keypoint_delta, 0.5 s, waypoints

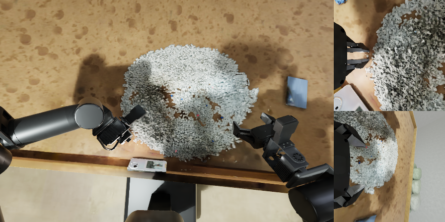R 298 598 95, -23 60 77, 96 2 27, 107. L -180 751 39, 0 100 -1, 68 0 -73, 21. Camera 762, 1 98 19, 100 -1 0

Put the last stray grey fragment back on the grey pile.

R500500500 L500501501485499514514499483
